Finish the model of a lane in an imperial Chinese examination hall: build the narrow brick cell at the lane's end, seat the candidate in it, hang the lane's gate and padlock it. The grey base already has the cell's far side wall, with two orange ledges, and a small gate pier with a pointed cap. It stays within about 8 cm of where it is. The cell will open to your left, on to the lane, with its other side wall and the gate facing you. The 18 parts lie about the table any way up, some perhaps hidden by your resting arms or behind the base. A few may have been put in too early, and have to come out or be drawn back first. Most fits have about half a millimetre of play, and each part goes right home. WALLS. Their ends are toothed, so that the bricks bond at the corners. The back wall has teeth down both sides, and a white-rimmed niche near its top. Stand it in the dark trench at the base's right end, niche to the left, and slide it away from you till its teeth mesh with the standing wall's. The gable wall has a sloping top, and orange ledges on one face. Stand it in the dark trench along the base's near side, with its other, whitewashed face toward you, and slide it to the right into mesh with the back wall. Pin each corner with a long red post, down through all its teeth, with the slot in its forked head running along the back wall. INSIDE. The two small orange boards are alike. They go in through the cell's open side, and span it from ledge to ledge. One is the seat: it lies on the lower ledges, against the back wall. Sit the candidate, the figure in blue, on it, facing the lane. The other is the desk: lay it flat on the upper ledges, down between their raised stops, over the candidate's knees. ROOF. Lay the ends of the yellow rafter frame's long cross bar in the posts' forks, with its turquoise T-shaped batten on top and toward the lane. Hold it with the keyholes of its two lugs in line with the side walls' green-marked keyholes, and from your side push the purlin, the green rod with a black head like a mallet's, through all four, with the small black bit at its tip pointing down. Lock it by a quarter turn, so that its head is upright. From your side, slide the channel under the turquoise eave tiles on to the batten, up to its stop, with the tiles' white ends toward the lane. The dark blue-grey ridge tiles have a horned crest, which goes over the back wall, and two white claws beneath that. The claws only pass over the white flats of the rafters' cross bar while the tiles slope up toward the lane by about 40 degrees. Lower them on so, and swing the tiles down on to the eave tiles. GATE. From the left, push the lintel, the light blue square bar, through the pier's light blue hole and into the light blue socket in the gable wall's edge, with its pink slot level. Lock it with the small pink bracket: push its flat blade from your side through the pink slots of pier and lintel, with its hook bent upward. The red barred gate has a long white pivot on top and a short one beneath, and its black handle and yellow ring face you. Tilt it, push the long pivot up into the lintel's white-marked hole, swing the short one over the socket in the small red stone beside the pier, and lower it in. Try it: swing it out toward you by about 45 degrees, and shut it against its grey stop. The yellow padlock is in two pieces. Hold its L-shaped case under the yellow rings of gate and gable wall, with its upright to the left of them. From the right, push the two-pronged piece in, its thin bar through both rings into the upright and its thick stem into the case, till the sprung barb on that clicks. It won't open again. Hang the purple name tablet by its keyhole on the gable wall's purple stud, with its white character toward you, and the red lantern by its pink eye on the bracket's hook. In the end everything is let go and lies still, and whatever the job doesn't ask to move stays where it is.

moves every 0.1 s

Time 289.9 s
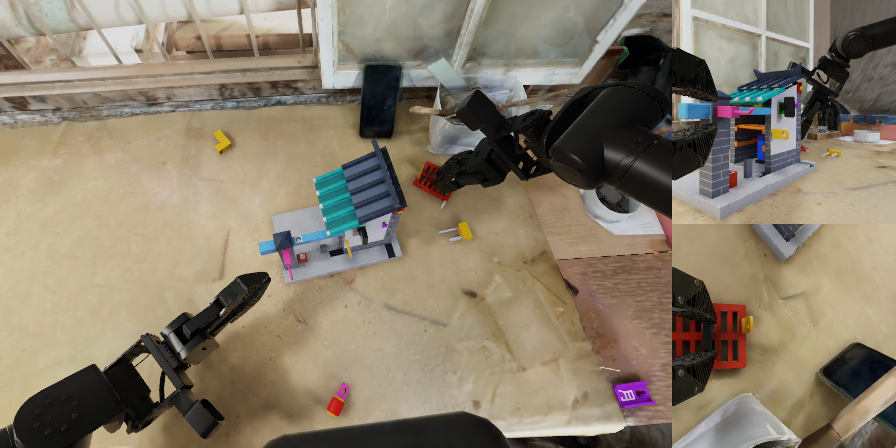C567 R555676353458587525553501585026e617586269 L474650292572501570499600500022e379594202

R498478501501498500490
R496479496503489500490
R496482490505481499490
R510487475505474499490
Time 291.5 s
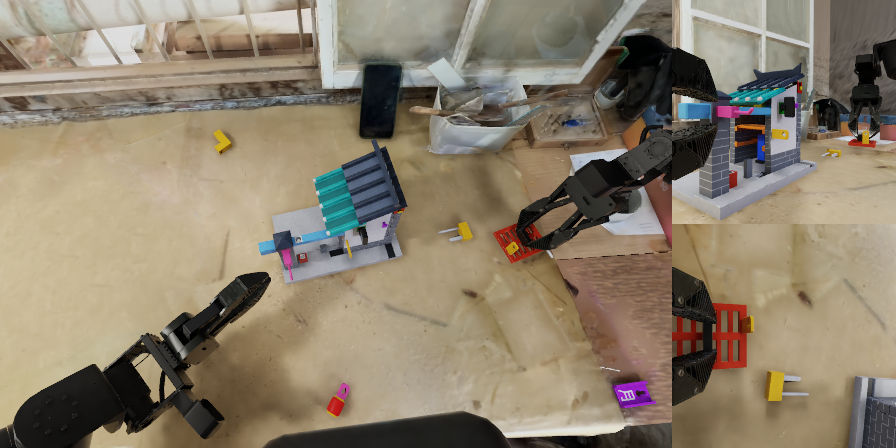C567 R592672316454587480461501592026e632589250 L474650292572501570499600500022e379594202

R500500499
R500499501
hold
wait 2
R499504500
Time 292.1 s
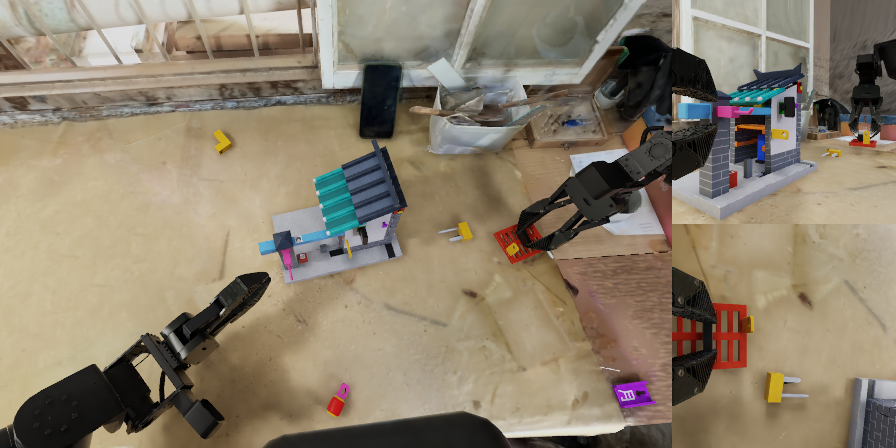C567 R592672316454587480461501592026e632589250 L474650292572501570499600500022e379594202

R499510500
R500514500
R501514499
R501511499
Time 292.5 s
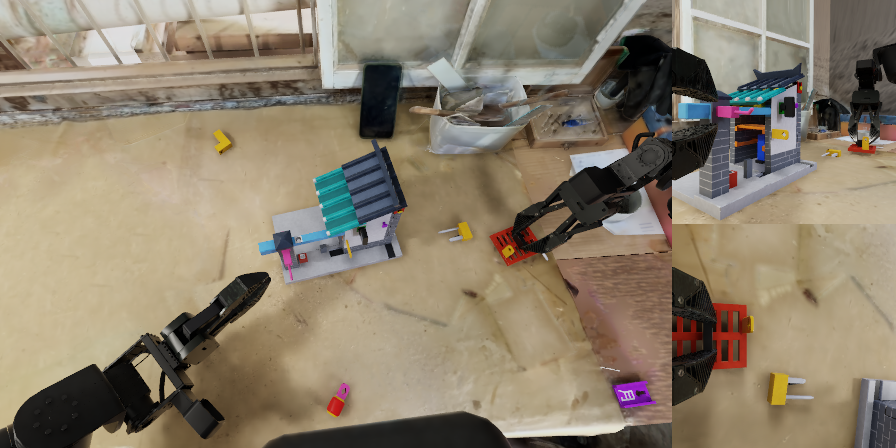C567 R592676316454587480461500592026e631591251 L474650292572501570499600500022e379594202

R501509499
R501505500
R500502500
hold
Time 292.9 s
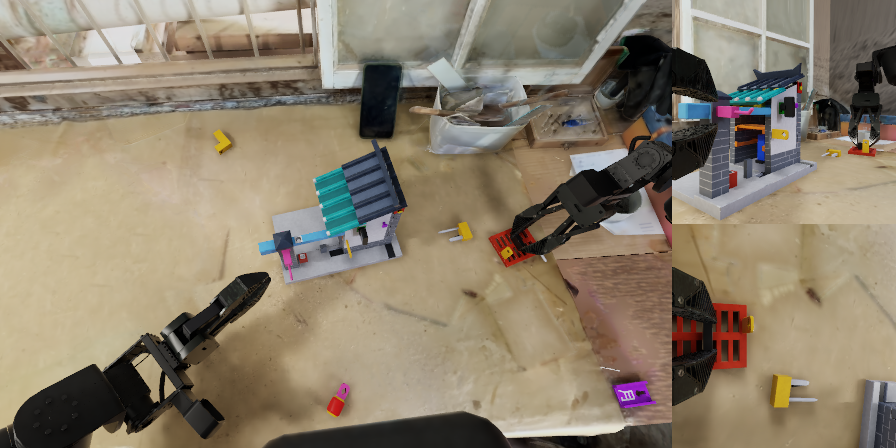C567 R592678316454587480461501592026e631591251 L474650292572501570499600500022e379594202

hold
R500501500500500500514
R500501500500500500512
R501501500500500500510
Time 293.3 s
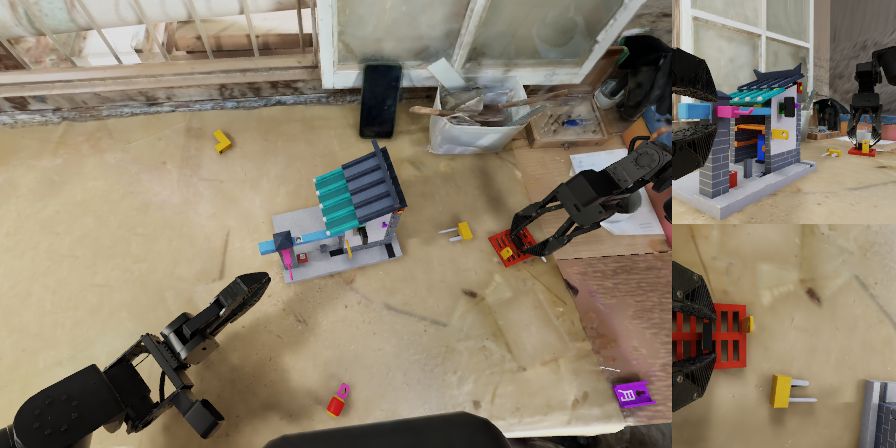C567 R592678316454587480461501592034e631591251 L474650292572501570499600500022e379594202

hold
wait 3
R501497500
R503494501
R505490502
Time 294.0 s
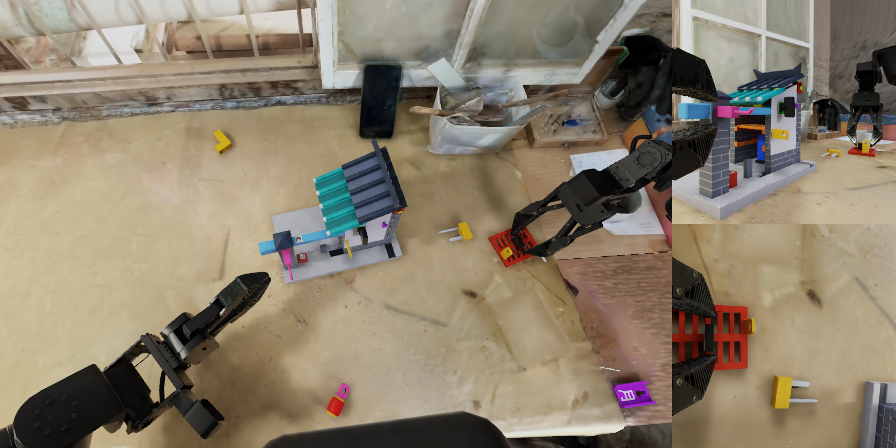C567 R592677316454587479461501592036e631591251 L474650292572501570499600500022e379594202

R507487504
R509484505
R510482505
R508485504
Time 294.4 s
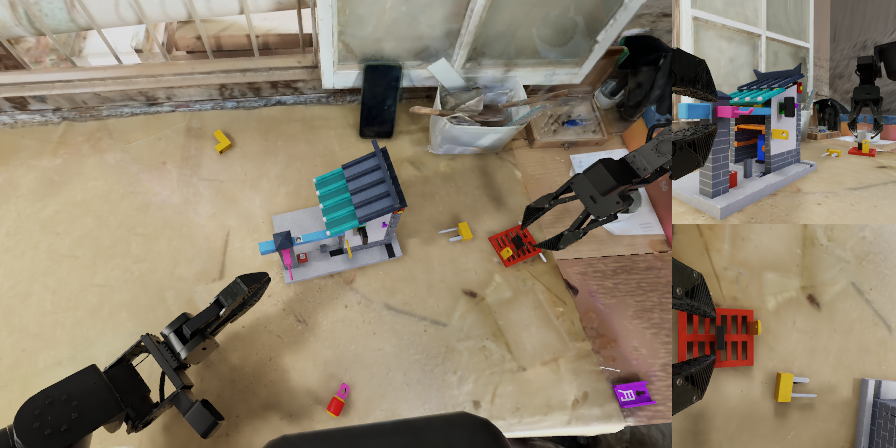C567 R596671317454587479461501592036e631590251 L474650292572501570499600500022e379594202

R505489503
R503494502
R501497501
hold
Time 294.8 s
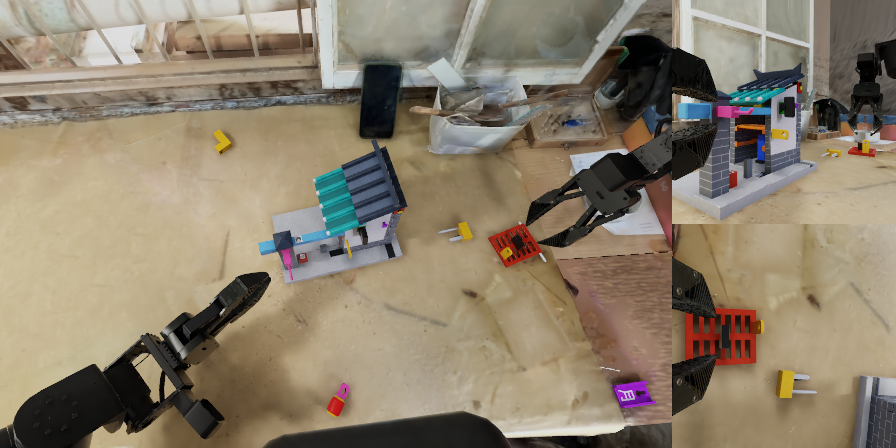C567 R596669318454587480461501592036e632589251 L474650292572501570499600500022e379594202

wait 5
R501498500501498498507
R502497499502496496507
R504495498506491491505
R505493498509487486500
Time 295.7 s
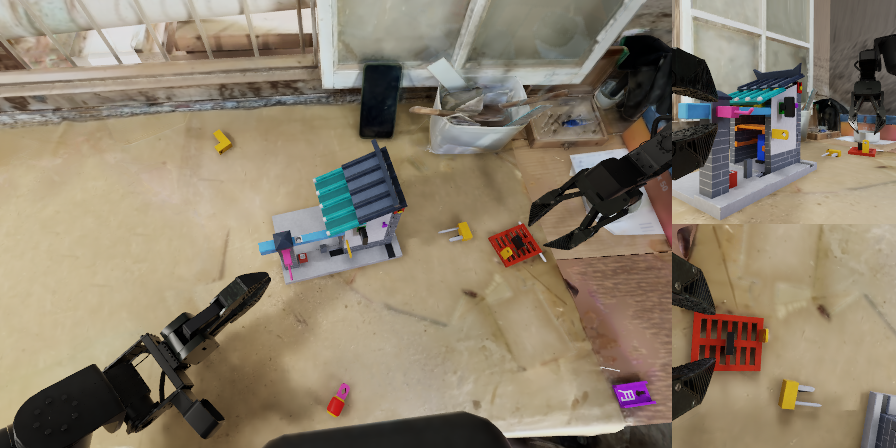C567 R598669316466592481452501588042e632588249 L474650292572501570499600500022e379594202

R503487497512480484500
R503485495513474482500
R502485492512470485500
R500486491511467488500
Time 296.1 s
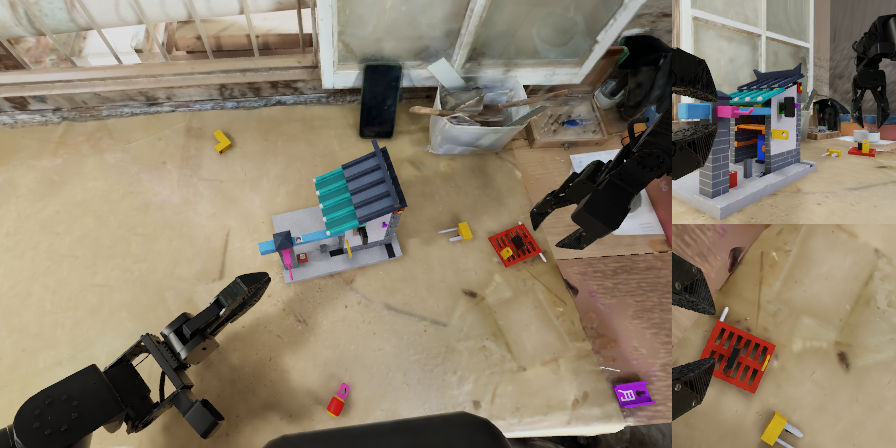C567 R600664314494599490423501563043e635584245 L474650292572501570499600500022e379594202

R499488489510466491500
R496489487508464494500
R495491487506463497500
R494493488505464498500
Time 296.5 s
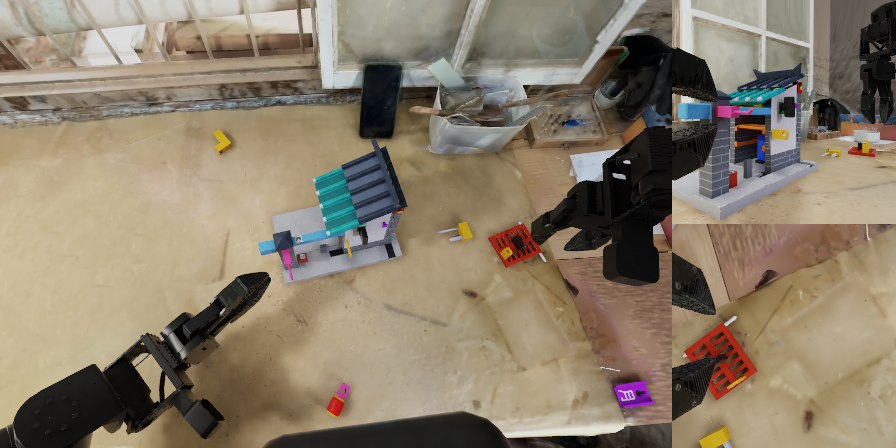C567 R599660308504600501401504516043e635583244 L474650292572501570499600500022e379594202

R492494489504464499500e499504503
R490495489503463500500e497505507
R489500490501466500500
R490500491500469499500
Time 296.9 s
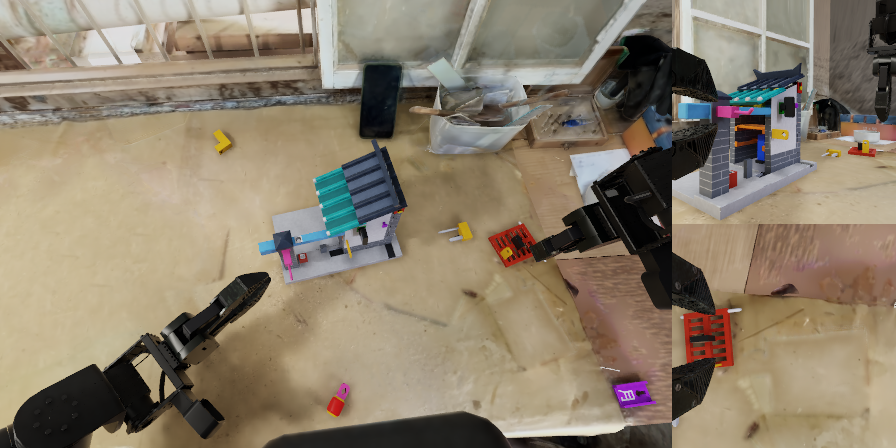C567 R596659304503600507406505466043e634584246 L474650292572501570499600500022e379594202

R490499495499475498500
R491499497499480498500
R492501498499482498500
R495495501501483497500
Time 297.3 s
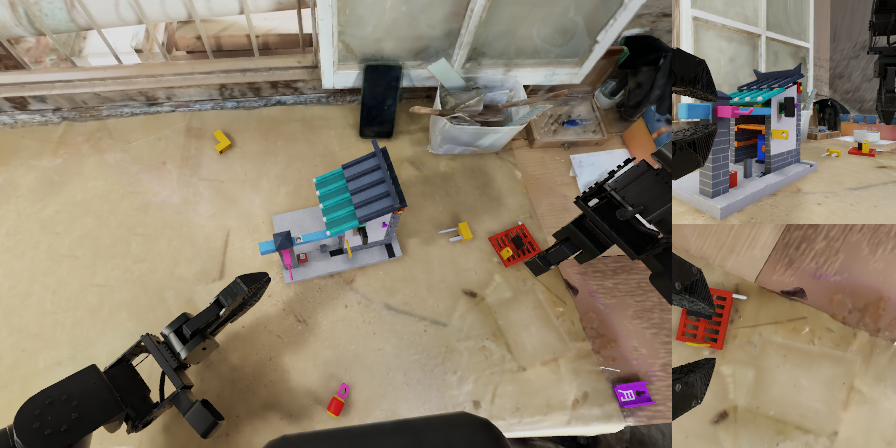C567 R593660302503600505420506441043e632579250 L474650292572501570499600500022e379594202

R494493503501482496500
R493496501500481495500
R492497501500478493500
R492499501499477493500
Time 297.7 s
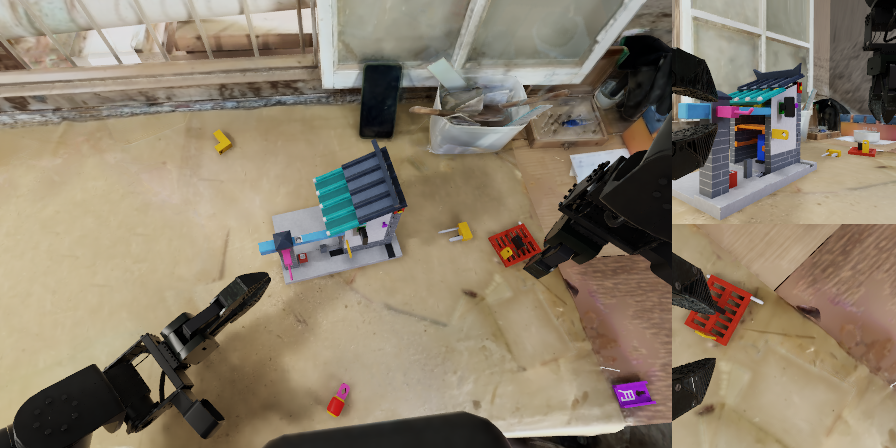C567 R591659303508599507440511421043e628571254 L474650292572501570499600500022e379594202

R490501501497473489500
R489502502496469486500
R488505504495467482500
R489506505495467480500e454461532
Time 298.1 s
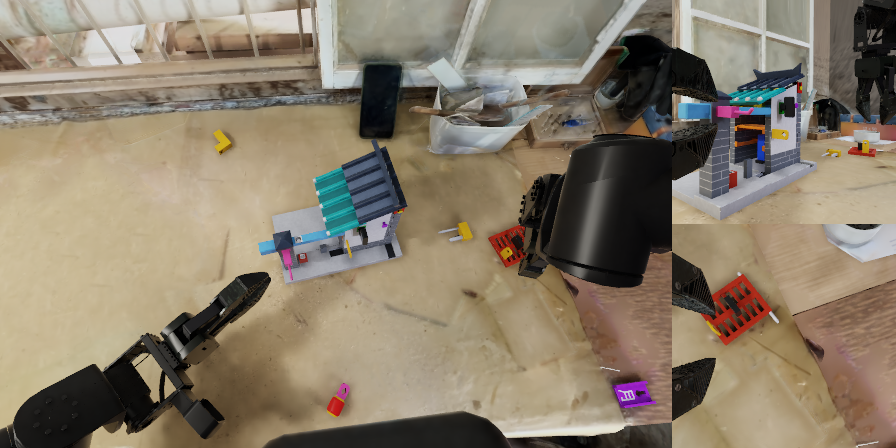C567 R586661306525596509481514403043e618563263 L474650292572501570499600500022e379594202

R492508508494469477500e438459536
R498506512496471474500
R499510513496475474500
R501515510496478475500e424494531
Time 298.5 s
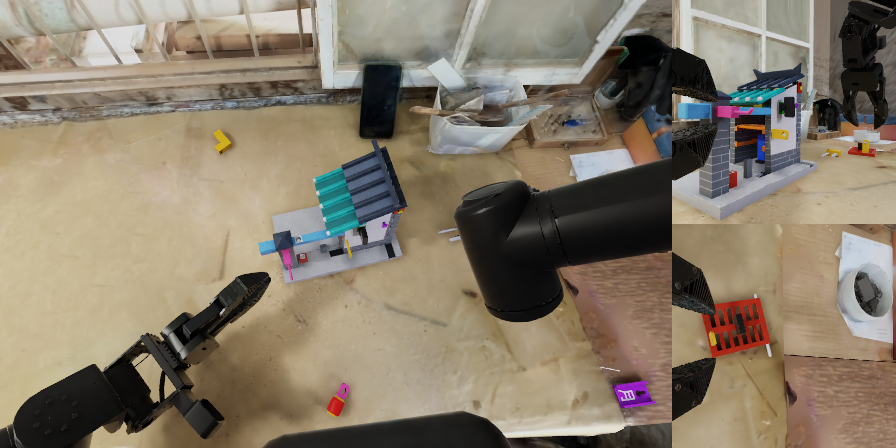C567 R584664311550584519522508403043e593554275 L474650292572501570499600500022e379594202

R505515509497483479500e434502524
R507512509499487482500
R506510507500492488500
R505509503500495492500
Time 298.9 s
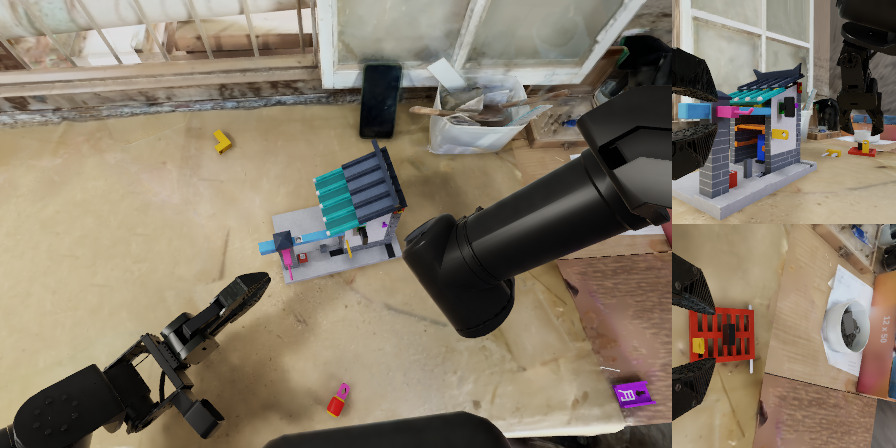C567 R586668314563573527538501408043e575556282 L474650292572501570499600500022e379594202

R504504502500498496500e486503503
R501502501e491498500
R500499503
R500499502
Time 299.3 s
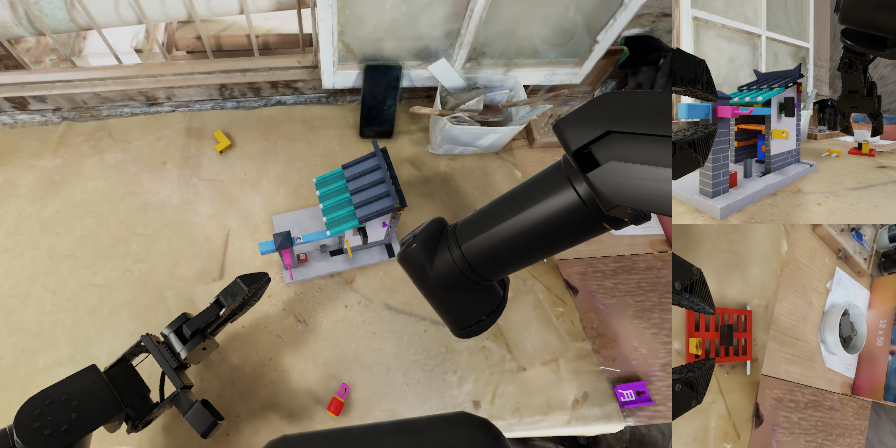C567 R586669314564571528539500408043e572557283 L474650292572501570499600500022e379594202

hold
hold
R505503502
R508507504
R512511504
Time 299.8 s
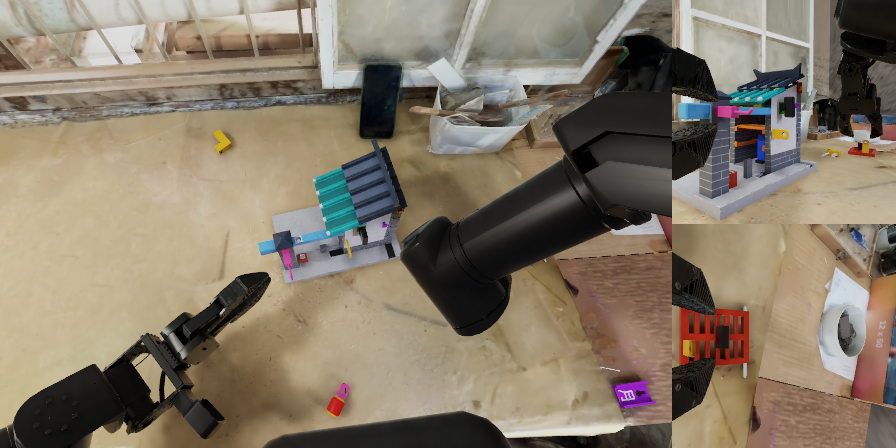C567 R588671315565571528540500408043e573558283 L474650292572501570499600500022e379594202

R513513504
R512512503
R510511502
R507508502
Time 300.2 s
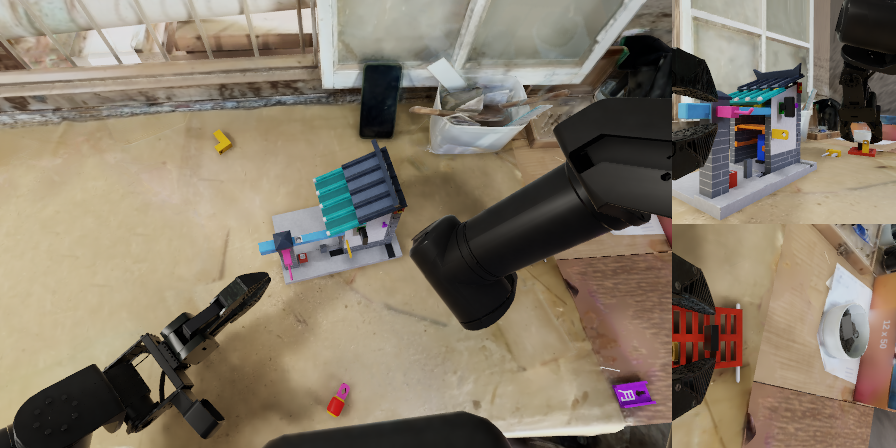C567 R592675317565571528540500408043e574560284 L474650292572501570499600500022e379594202

R505506501e497502501
R502503500501501500468e496500500
R501500500501500500468
R500500501500500500475
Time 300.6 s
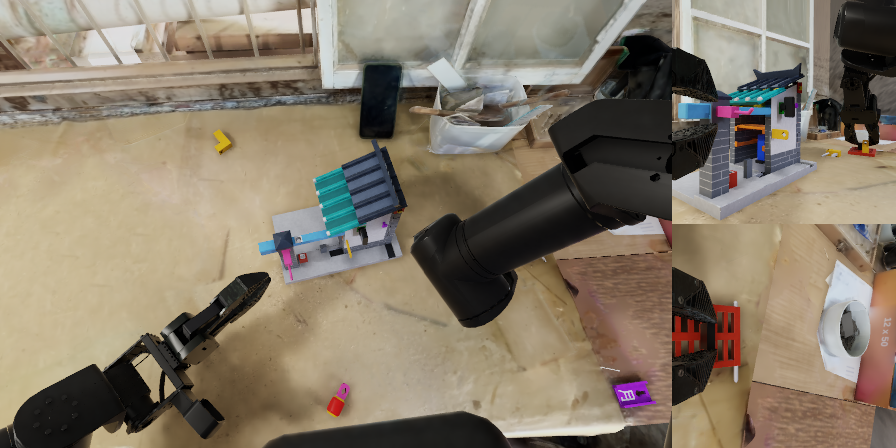C567 R593676317565571528539501408026e573561284 L474650292572501570499600500022e379594202

R500501500500500500486
R500501500500500500486
R500501499500500500486
hold
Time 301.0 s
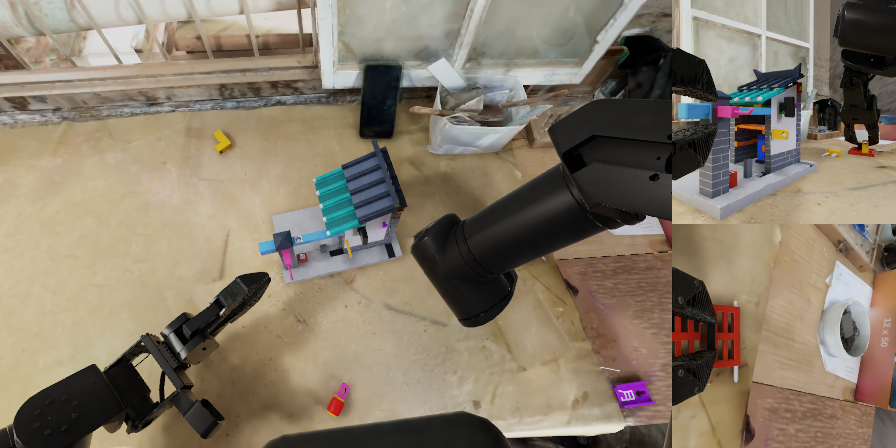C567 R593676317565571528539501408026e573560284 L474650292572501570499600500022e379594202

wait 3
R500495500
R500490500
R500482499500501501490
R500478499501502501490
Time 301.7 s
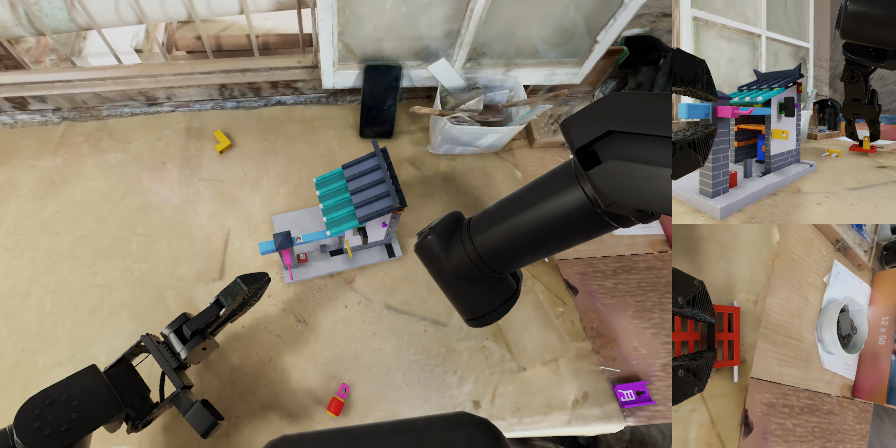C567 R593672316564572527538500408026e575557282 L474650292572501570499600500022e379594202

R500479492503510506490
R498483484504517510490
R493483478505523515490
R487483473505526518490e535484481
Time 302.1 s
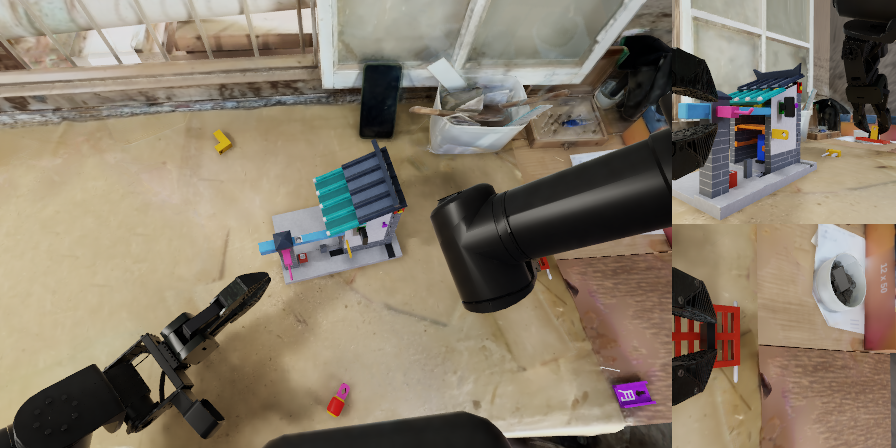C567 R592666307558581513512507401026e587553278 L474650292572501570499600500022e379594202

R480483473504528521490e532479476
R475481477504529522490
R469485480500529523490
R464489481497529524490e528491477
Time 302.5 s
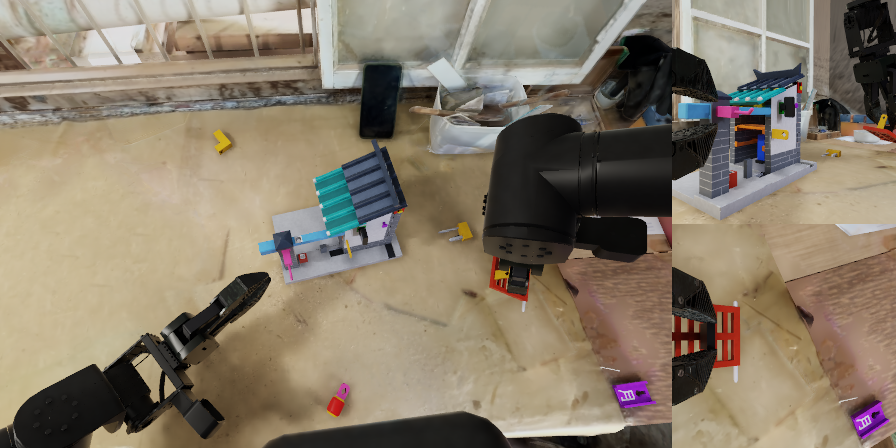C567 R581662294531595493469503405026e600548269 L474650292572501570499600500022e379594202

R459492485494529523490e518494484
R458493490492528522490
R452496494492528522490
R450499494491530521490
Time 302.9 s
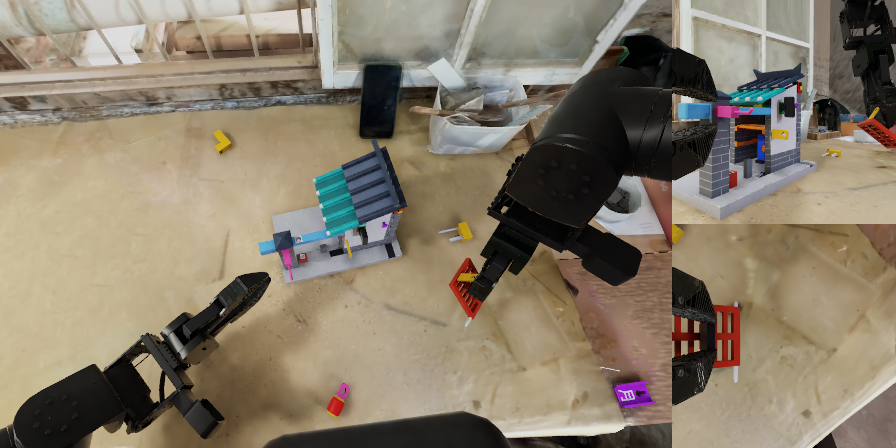C567 R561660288492597476437476426026e607549265 L474650292572501570499600500022e379594202

R449500497492530520490
R448501497494530520490
R448501497497530520490e535525483
R448500494498530520490e543534476
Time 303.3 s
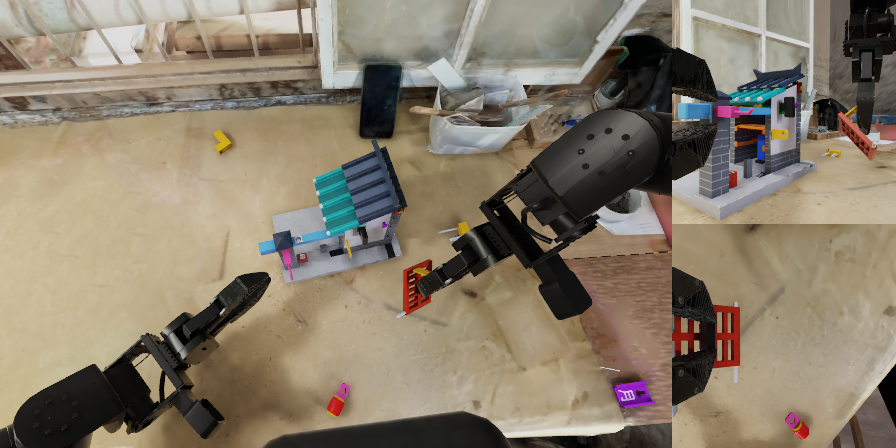C567 R538660287455587482422452460026e616557261 L474650292572501570499600500022e379594202

R448499492498530522490
R450499491499529522490
R455500491499527521490
R458500491499524520490
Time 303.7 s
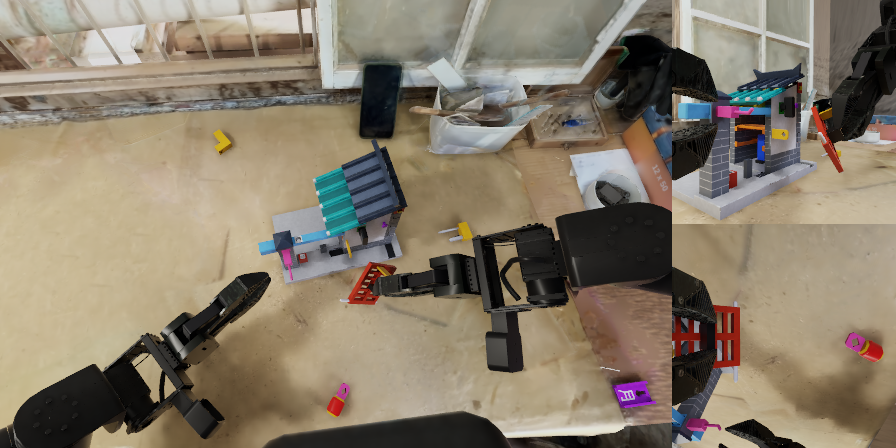C567 R518659287428569507430429491026e630572251 L474650292572501570499600500022e379594202

R464502494497522519490
R467503494495521518490e504533500
R472506497494520517490e497531510
R473507497492519517490
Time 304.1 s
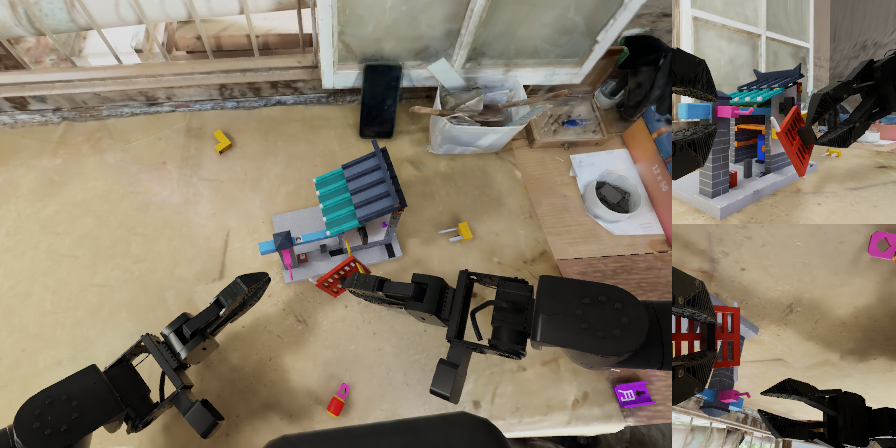C567 R506659290419550530452413514026e631584251 L474650292572501570499600500022e379594202

R478510499491517515490
R480508500491515514490
R485507502492513511490
R487506504492512510490
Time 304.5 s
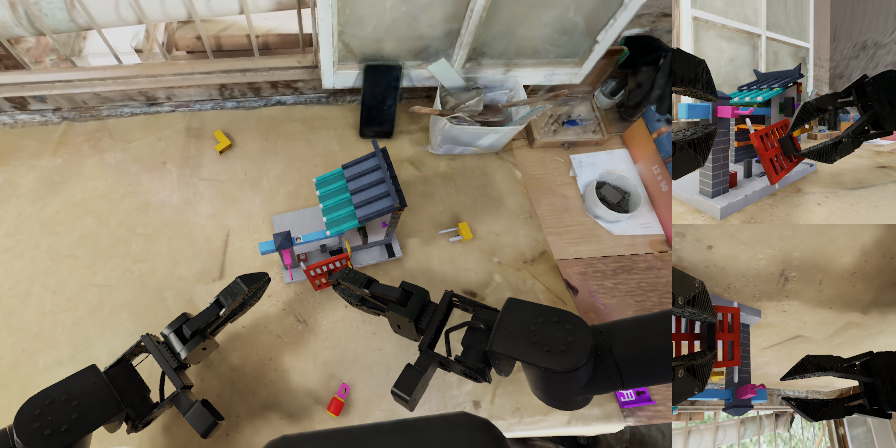C567 R500662293420539544474409533026e625593259 L474650292572501570499600500022e379594202

R490504506493511509490e491525506
R492503507494510508490e493523503
R495503506495507506490
R496502504497504504490
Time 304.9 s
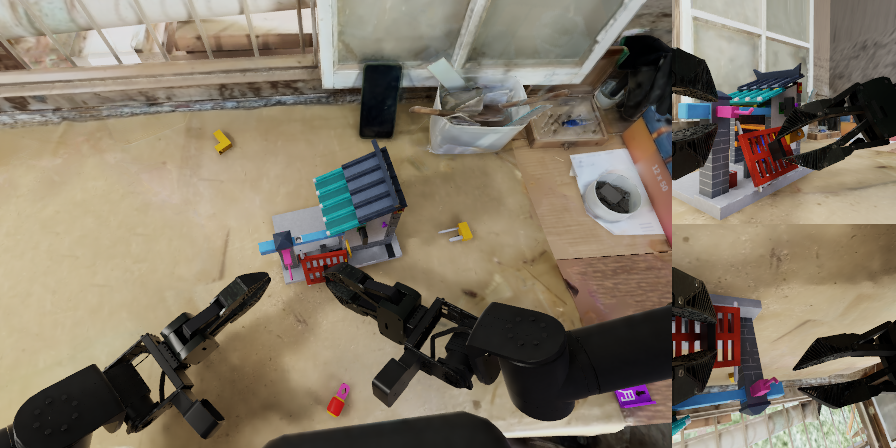C567 R498664295422536551487411543026e623600261 L474650292572501570499600500022e379594202

R498500503499502502490
R498499501
R499498501
R499498500
R499498500
R499498501
R499498500
R499498500
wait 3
